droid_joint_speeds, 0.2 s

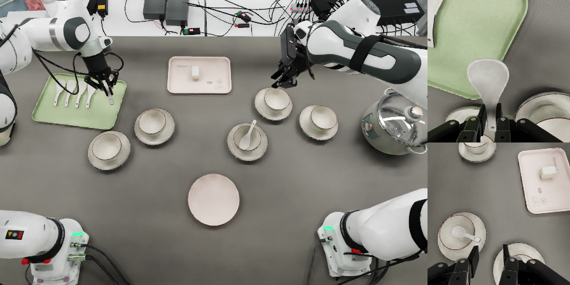R joints 25 -4 -5 -127 29 129 -82, 496 -255 294, 3 43 -90, 100 -8 0, 36. L joints -5 29 -6 -97 -7 106 -24, 557 391 138, -36 -9 -93, 29 -96 -2, 17. Camera -52 2 1039, 39 -4 -92, -3 -100 3

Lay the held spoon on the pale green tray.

[-0.02, -0.01, -0.02, -0.01, 0.01, -0.01, -0.05, 0.59, 0.17, 0.62, 0.03, 0.73, 0.31, -0.35, 0.94, 1.00]
